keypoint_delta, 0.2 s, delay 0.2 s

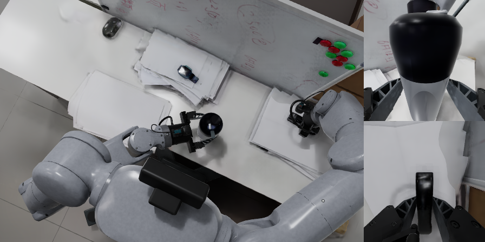R 451 1100 175, 0 100 0, 55 0 83, 27. L 99 1027 148, 93 27 24, 25 0 -97, 74. Camera 1148, 0 99 16, 100 0 0

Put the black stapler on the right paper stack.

R498498502487500480514500521 L500510500498499511504499489
